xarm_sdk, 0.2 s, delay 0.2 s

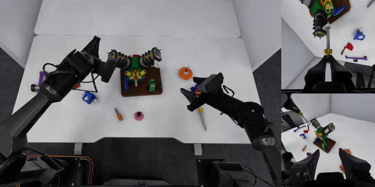R 291 -184 236, 65 58 -49, 67 -74 0, 60. L 372 178 280, 62 12 -78, -73 45 -51, 10. Camera -1 3 849, 39 -1 -92, 1 -100 2
right.set_servo_cartesian([290.8, -184.5, 236.3, 179.8, -60.7, 42.3])
right.set_gripper_position(514)
left.set_servo_cartesian([372.3, 178.5, 280.3, -146.7, 21.4, -108.1])
left.set_gripper_position(83)

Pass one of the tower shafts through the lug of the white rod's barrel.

right.set_servo_cartesian([290.9, -184.5, 236.2, 179.8, -60.6, 42.3])
right.set_gripper_position(508)
left.set_servo_cartesian([373.2, 172.4, 275.1, -146.6, 21.4, -108.2])
left.set_gripper_position(0)
